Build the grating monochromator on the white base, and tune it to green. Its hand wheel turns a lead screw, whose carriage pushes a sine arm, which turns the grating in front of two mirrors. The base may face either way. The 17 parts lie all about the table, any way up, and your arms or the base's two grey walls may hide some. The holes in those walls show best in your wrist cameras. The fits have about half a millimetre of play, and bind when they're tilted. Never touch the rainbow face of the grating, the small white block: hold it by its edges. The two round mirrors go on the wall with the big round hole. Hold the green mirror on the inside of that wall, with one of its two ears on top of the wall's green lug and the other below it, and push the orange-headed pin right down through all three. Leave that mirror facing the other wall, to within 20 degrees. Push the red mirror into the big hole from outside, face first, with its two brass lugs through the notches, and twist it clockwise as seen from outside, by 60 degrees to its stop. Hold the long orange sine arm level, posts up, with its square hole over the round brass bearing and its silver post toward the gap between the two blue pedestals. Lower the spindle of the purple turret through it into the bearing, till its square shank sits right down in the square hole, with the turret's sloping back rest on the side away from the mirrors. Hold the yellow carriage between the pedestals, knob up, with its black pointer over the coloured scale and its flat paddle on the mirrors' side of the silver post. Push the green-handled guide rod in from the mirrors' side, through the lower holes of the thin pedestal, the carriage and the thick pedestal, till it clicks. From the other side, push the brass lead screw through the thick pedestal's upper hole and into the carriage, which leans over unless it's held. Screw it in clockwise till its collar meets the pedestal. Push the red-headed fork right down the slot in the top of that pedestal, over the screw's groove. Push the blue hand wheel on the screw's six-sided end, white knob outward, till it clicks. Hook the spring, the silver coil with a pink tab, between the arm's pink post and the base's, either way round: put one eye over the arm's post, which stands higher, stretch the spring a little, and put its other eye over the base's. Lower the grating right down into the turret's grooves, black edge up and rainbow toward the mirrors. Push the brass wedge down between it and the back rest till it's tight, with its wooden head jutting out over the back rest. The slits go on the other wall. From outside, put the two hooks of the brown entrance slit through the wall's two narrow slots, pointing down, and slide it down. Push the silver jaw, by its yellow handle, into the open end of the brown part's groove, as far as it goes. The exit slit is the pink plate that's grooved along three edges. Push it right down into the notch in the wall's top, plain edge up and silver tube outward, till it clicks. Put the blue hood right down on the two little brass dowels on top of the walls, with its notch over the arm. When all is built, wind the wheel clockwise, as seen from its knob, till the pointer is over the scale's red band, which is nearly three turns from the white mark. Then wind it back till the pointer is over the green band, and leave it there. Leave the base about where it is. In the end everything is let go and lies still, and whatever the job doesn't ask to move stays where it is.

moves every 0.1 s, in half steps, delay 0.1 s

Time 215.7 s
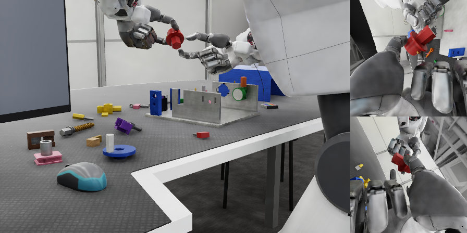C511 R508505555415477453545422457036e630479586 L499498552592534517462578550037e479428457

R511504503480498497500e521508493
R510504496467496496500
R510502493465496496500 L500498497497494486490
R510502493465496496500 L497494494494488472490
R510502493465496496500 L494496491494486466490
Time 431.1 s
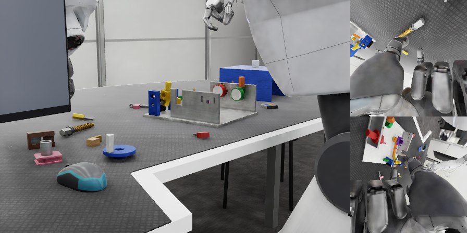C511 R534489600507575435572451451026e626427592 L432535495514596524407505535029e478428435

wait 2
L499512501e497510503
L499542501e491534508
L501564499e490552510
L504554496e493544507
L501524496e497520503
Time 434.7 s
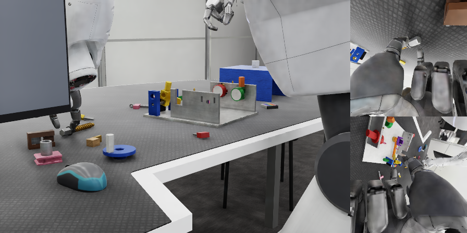C511 R534489600507575435572451451026e626427592 L434551496506596526406496535029e476440439

L501508504
L501508501
L500508503
L501508504
L501508504
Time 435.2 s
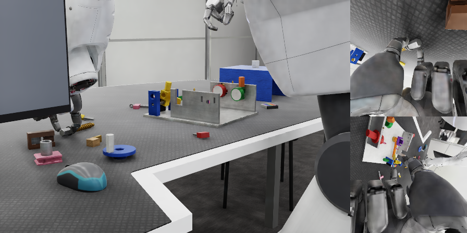C511 R534489600507575435572451451026e626427592 L435554497506596526406496535029e476442440

L501508501
L501504501
hold
hold
hold
L500500500499502501475
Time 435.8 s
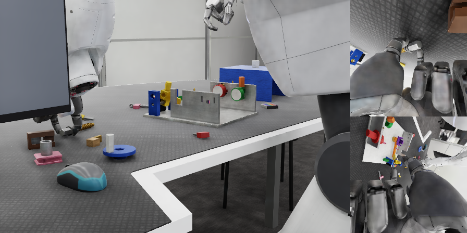C511 R534489600507575435572451451026e626427592 L435555497506596526406496535029e476443441

L500500500499502501475
L500500500500500500492
hold
hold
hold
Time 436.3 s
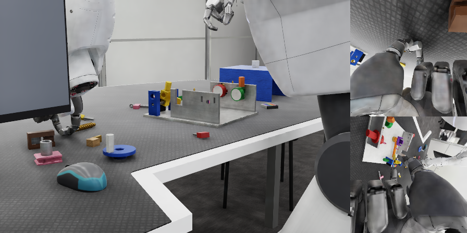C511 R534489600507575435572451451026e626427592 L435555497506596526407496535012e476443441

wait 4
L500488500
L500476500
L497470500
L497470500
L499476501
L500476500
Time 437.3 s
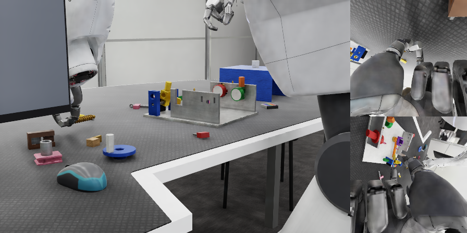C511 R534489600507575435572451451026e626427592 L435549497506596526407496536012e477438438

L500474500
L499470501
L499470501
L497476500
L499488499
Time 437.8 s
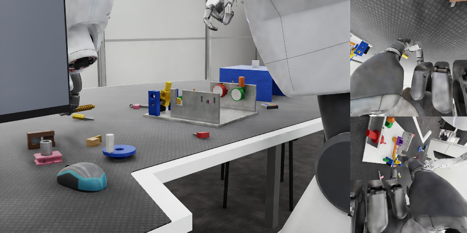C511 R534489600507575435572451451026e626427592 L435542497506596526407496536012e477433436

hold
hold
hold
L499502501e500500503
L500506503496502496490e499502510
L503512506489502491490e499502521
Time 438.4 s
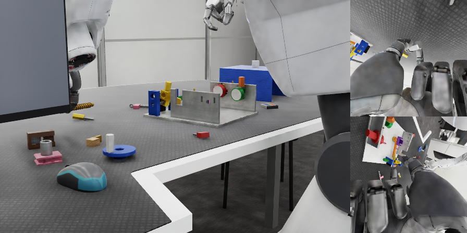C511 R534489600507575435572451451026e626427592 L435541497506597525407497536012e477432436

L504516510484504487490e497502531
L508518514482506482490e496504541
L514518520480506477490e497506548
L521516527480506474490e500510554
L531514534480506472490e501512558
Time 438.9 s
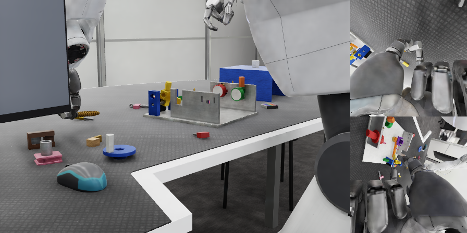C511 R534489600507575435572451451026e626427592 L437545500523597509409518538012e477433446

L539510543480506469490e504514561
L549504550482506467490e507516561
L559498554486506466490e508518559
L565492557487506465490e511518557
L565488557489506466490e513520552
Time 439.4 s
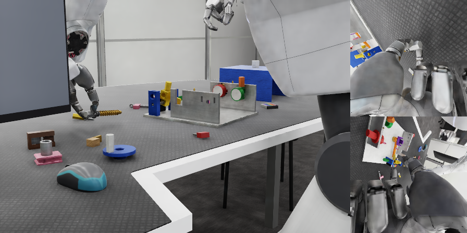C511 R534489600507575435572451451026e626427592 L449545512551586492422550537012e478437461

L565486554492506469490e514520548
L561484550494504472490e513518541
L554484543496504476490e513514533
L539488531497504483490e510512524
L524492518499502490490e506508514
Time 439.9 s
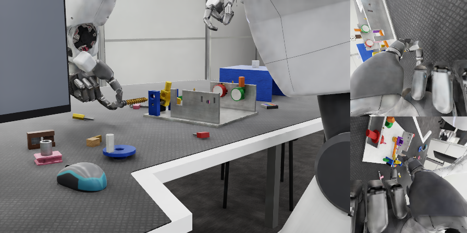C511 R534489600507575435572451451026e626427592 L463541525571569484439571536012e481442471

L511498509e503504506
L503500503
hold
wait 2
R497508497e499504501
R487534493508496500500e493514504
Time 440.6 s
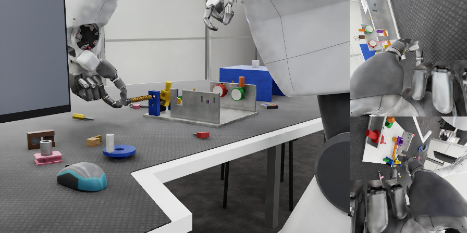C511 R534490600507575435572451451026e626428592 L465540526572567483441573536012e482442473

R475568486518494501500e484528507
R463592474524492504500e479542510
R452604463528490509500e476554510
R441606452531490517500e475566508
R431596439530490524500e477574506
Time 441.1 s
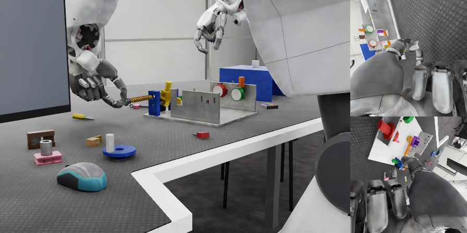C511 R525512593506588452578466448026e621438594 L465540526572567483441573536012e482442473

R424580426525494531500e479580501
R424558415518500538500e484582496
R428534413511504542500e492580491
R437512419506506542500e496576487
R448494428501508538500e500568486
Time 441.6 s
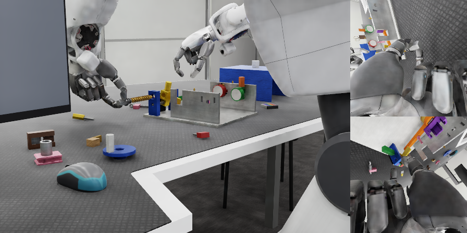C511 R506527572476592470583504445026e617458593 L465540526573567483441573536012e482442473

R459484442498510533500e503556486
R473484459497510525500e504542487
R487488476496506516500e503524492
R497496492497502506500e501508499
R499498499
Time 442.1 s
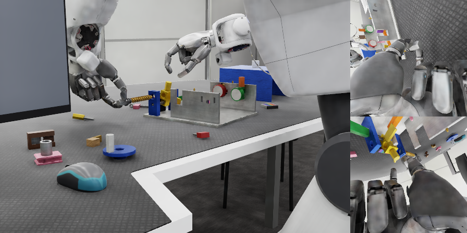C511 R499523561453584471576522439026e617470590 L465540526573567483441573536012e482442473

R499500501
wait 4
R494508497
R489516497497500497500
R490516496
R492514497
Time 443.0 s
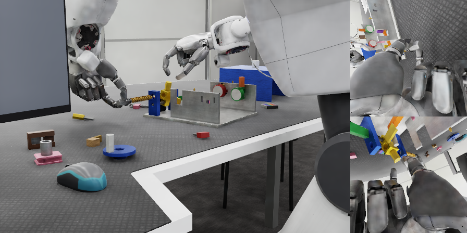C511 R497525561454584471576521439026e616471590 L465540526573567483441573536012e482442473

R492516497499500499500
R492514497497500497500
R493510496
R494510497
R494512497
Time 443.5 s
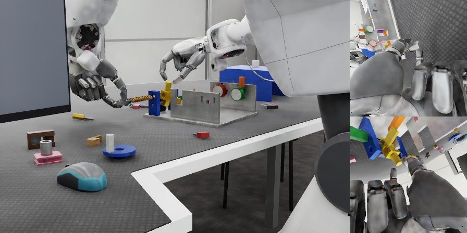C511 R495528560455584470576519438026e613473589 L465540526573567483441573536012e482442473

R496510496
R496508496
R497508497
R497508497
R497508497
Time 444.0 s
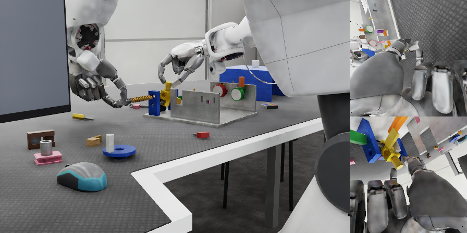C511 R494531559455584470576519438026e611474588 L465540526573567483441573536012e482442473

R496504499497498494500
R494500503494498491500
R494496506493500493500
R494498506492500491500
R494500503496500493500
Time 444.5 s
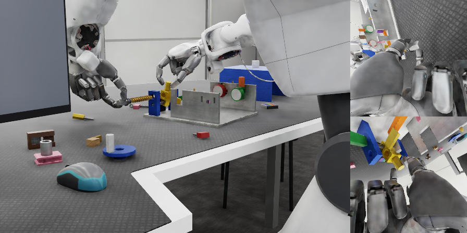C511 R493531560460585466578512438026e609473588 L465540526573567483441573536012e482442473

R496500501497500494500
R496500504494500491500
R494498506492500491500
R493498504493500493500
R494500503496500493500
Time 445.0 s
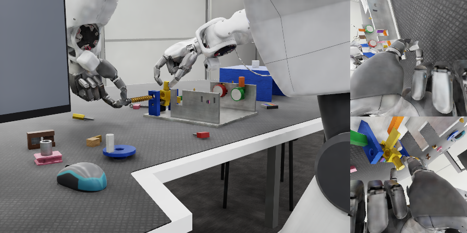C511 R491531561466586461578503438026e607473587 L465540526573567483441573536012e482442473

hold
hold
hold
hold
R500500500500500500478
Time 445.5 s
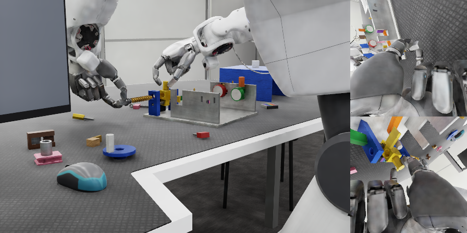C511 R491531561468586460578500438026e606472587 L465540526573567483441573536012e482442473

R500500500500500500478
R500500500500500500495
R500500500500500500495
R500500500500500500495
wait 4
L501500504501498499490
L501500507504496496490
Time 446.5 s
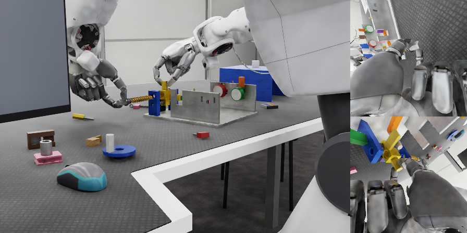C511 R491531561468586460578500438014e606472587 L465540526573567484441573536012e482442473

L501500504
hold
hold
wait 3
L499502501
L500502503
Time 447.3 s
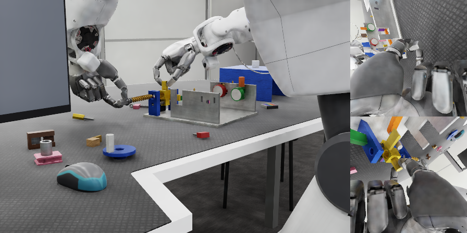C511 R491531561468586460578500438014e606472587 L465540527574566486442573536012e482443473

L504500504
L504500507
L504500507
L504500507
L504500507
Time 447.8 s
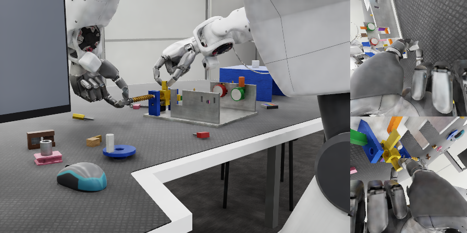C511 R491531561468586460578500438014e606472587 L466540528574566486442573536012e482443473

L504500507
L503500506
L501500504
hold
hold
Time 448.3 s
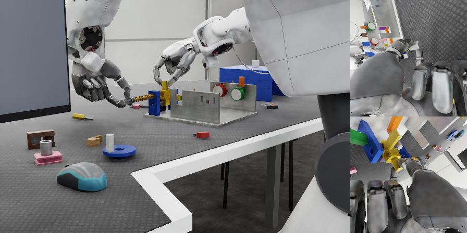C511 R491531561468586460578500438014e606472587 L467540530574565486442573536012e482443474

hold
L500498503499502501490
L501496504497504503490
L503498503
L504500501
L504502501
L503504503
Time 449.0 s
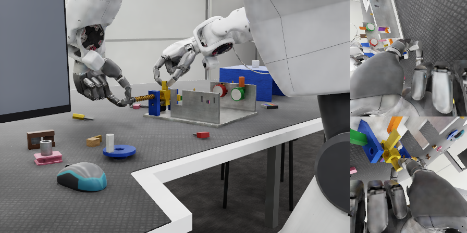C511 R491531561468586460578500438014e606472587 L468540530573566484442573536012e483443475

L503502506
L503502506
L501500507
L503500506
L503498506
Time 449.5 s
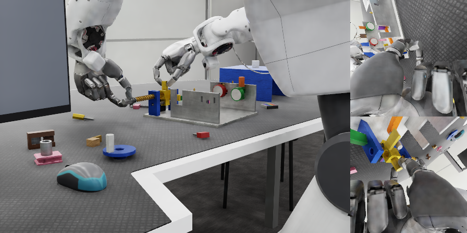C511 R491531561468586460578500438014e606472587 L468540531573566484442573536012e483444475

L503496503
L504498501
L503500503
hold
hold
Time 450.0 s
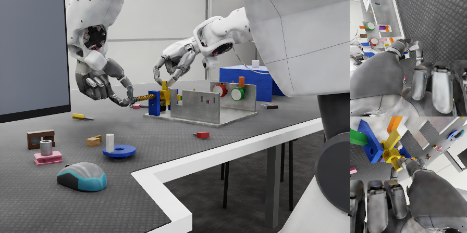C511 R491531561468586460578500438014e606472587 L469540532573566484442573536012e483443476

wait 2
L504500504
L507500507
L508500509
L508502509
L508502509501498499491
L506500509
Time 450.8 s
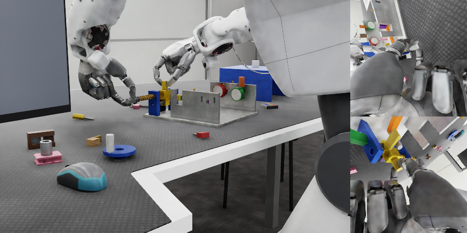C511 R491531561468586460578500438014e606472587 L471540534573566484442573536012e484443477

L506500509
L508500509
L507500507
L504500507
L504500507
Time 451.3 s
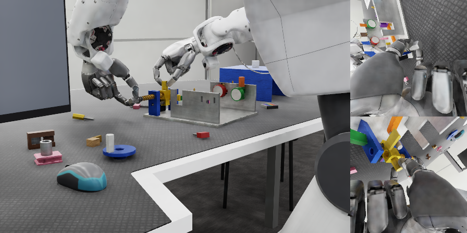C511 R491531561468586460578500438014e606472587 L472540536574566485442573536012e484443477

L504500504
L504500504
L506500506
L506500506
L504500507
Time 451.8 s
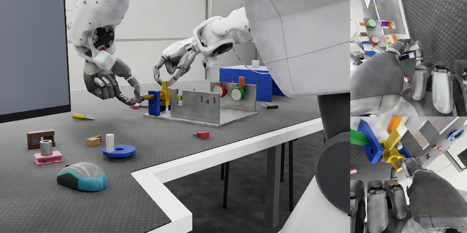C511 R491531561468586460578500438014e606472587 L473540537574566485442573536012e485444478

L504500507
L506500506
L506500506
L506500506
L504500507
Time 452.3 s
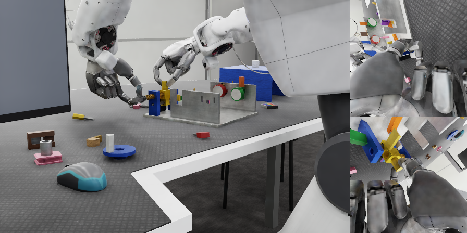C511 R491531561468586460578500438014e606472587 L475540539574566485442573536012e485444479

L504500507
L504500504
hold
hold
hold
R500500500500500500520
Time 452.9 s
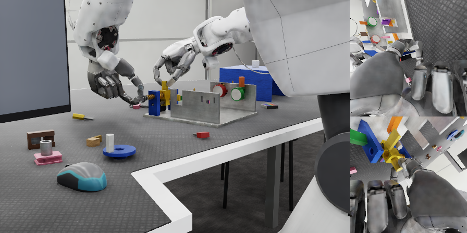C511 R491531561468586460578500438014e606472587 L475540540574566485442573536012e485444479

R500500500500500500520
R500500500500500500513
hold
hold
hold
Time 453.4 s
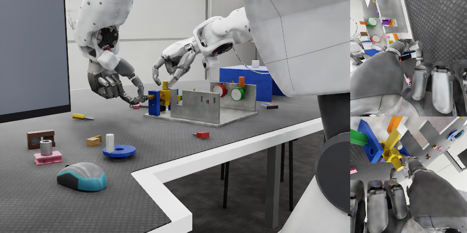C511 R491531561468586460578500438029e606472587 L475540540574566485442573536012e485444479

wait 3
R504490504
R508478509
R508474514
R507484510
R507484510
R508478511
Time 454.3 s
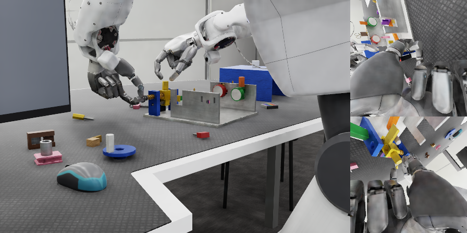C511 R492527563468586460578500438029e608470589 L475540540574566485442573536012e485444479

R508476514
R507484510
R503492503
hold
hold
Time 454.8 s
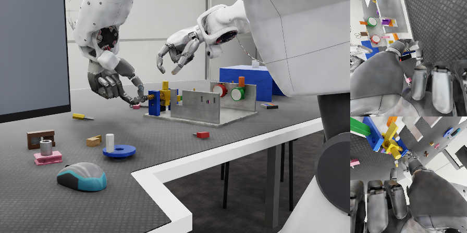C511 R494523565468586460578500438029e611468590 L475540540574566485442573536012e485444480

hold
L503500503
L507500507
L506500506
L503500506
L503500506
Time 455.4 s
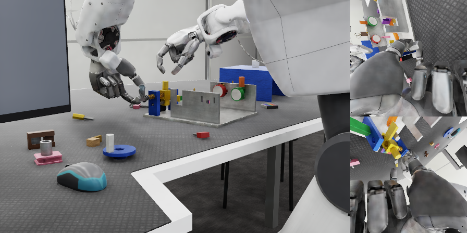C511 R494523565468586460578500438029e611468590 L476540541574566485442573536012e486444480

L506500506
L506500506
L506500506
L506500506
L504500507
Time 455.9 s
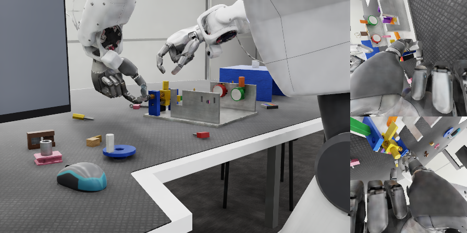C511 R494523565468586460578500438029e611468590 L478540543574566485442573536012e486444481

L504500507
L506500506
L506500506
L504500507
L504500507
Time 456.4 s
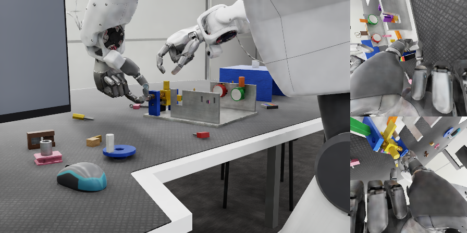C511 R494523565468586460578500438029e611468590 L479540544574566485442573536012e487444482

L503500503
hold
hold
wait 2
L501500501510500513491
L503500503520500526491
